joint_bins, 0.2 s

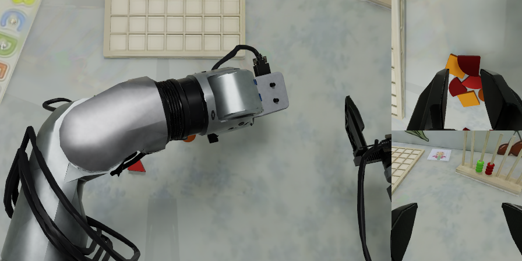R joints 5 -16 -24 -34 17 34 30, 275 -232 110, 93 19 -32, 20 -98 -1, 82. L joints -104 9 -96 27 -93 72 9, 273 -13 32, 17 5 -98, -95 -26 -18, 30. Camera 151 5 686, 13 1 -99, 3 -100 0

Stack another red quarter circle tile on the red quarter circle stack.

128 128 128 128 128 128 128 255 131 127 125 130 132 124 125 93
